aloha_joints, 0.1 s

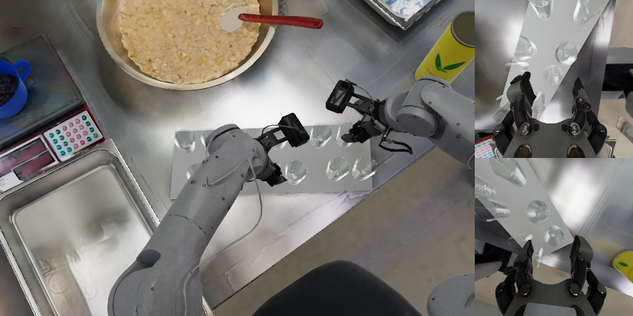R joints -42 -6 41 -102 -9 -11 58, 426 -401 116, 36 21 -91, 49 -87 -1, 76. L joints 161 107 -141 -51 -20 -31 -34, 437 -186 119, -1 -42 -91, -100 1 0, 76. Camera 194 53 1194, 27 -16 -95, -51 -86 0
[2.813, 1.860, -2.459, -0.889, -0.345, -0.549, -0.600, 0.63, -0.730, -0.111, 0.721, -1.780, -0.164, -0.194, 1.014, 0.63]

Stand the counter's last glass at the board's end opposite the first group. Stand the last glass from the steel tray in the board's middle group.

[2.698, 1.818, -2.517, -0.952, -0.418, -0.560, -0.678, 0.63, -0.648, -0.082, 0.788, -1.815, -0.086, -0.193, 1.147, 0.63]
